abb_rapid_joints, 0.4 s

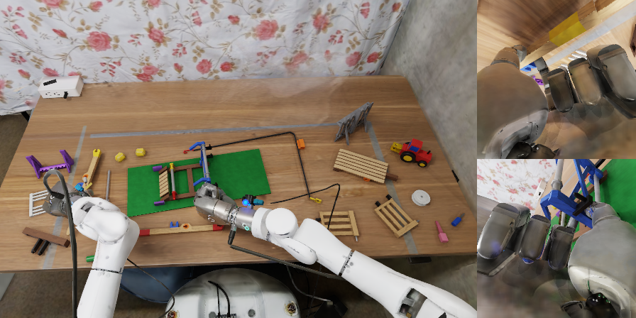R joints -46 -40 -50 -109 -153 11 -13, 505 56 59, 96 15 -25, 13 -99 -10, 12, tips -39 -155 236, -39 -174 237, -19 -147 138, 2 -149 134, 22 -157 126. L joints 58 12 8 -103 69 71 -20, 523 441 27, 30 -2 -96, 6 100 0, 13, tips -67 158 223, -68 180 224, -35 155 127, -17 158 124, 2 165 116. Camera 33 -8 896, 56 -3 -83, -6 -100 0
T_ROB_R: MoveAbsJ [-45.9,-39.9,-49.5,-109.2,-153.1,10.8,-13.0], vmax, fine, tool0;
T_ROB_R: g_MoveTo 11.7;
T_ROB_R: Set_thumb [-39.2,-154.7,235.8];
T_ROB_R: Set_index [-38.7,-173.5,236.8];
T_ROB_R: Set_middle [-18.6,-147.5,138.3];
T_ROB_R: Set_ring [2.3,-149.3,133.6];
T_ROB_R: Set_little [22.3,-156.7,126.0];
T_ROB_L: MoveAbsJ [57.8,12.2,8.4,-103.4,68.7,71.3,-20.1], vmax, fine, tool0;
T_ROB_L: g_MoveTo 13.2;
T_ROB_L: Set_thumb [-67.5,157.8,222.9];
T_ROB_L: Set_index [-68.3,180.1,224.2];
T_ROB_L: Set_middle [-35.1,155.0,127.3];
T_ROB_L: Set_ring [-16.7,158.2,123.7];
T_ROB_L: Set_little [1.6,164.7,116.3];

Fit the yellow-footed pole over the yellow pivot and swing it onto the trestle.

T_ROB_R: g_MoveTo 0.0;
T_ROB_R: Set_thumb [-39.3,-154.6,235.9];
T_ROB_L: MoveAbsJ [62.8,16.6,13.4,-109.7,83.6,61.9,-25.6], vmax, fine, tool0;
T_ROB_L: g_MoveTo 0.0;
